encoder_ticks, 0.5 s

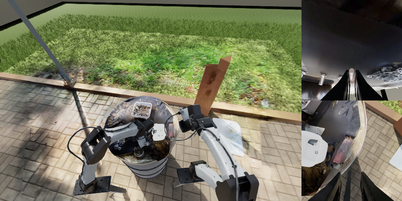R joints 4 62 54 -53 -6 -11, 261 -273 175, 47 14 -87, 29 -96 0, 30. L joints -53 119 82 -51 -25 97, 289 45 29, 35 24 -91, -52 86 3, 11. Camera -84 -56 877, 63 -3 -78, -9 -100 -3
2094,2754,2657,1449,1976,1924,30,1446,3407,2977,1471,1767,3147,11

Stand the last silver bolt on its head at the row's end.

2094,2754,2657,1449,1976,1924,31,1637,3426,3168,1246,2193,3223,6
